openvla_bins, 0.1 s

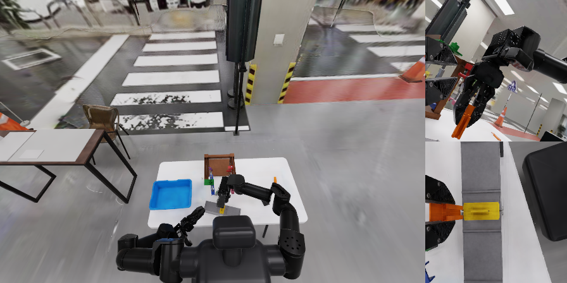R 81 438 1279, 1 67 74, -96 -19 18, 22. L -70 454 1154, 72 -65 23, 47 71 52, 17. Camera 1376, -3 -65 -76

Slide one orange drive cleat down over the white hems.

128 128 130 129 127 126 0 128 128 128 128 128 128 42
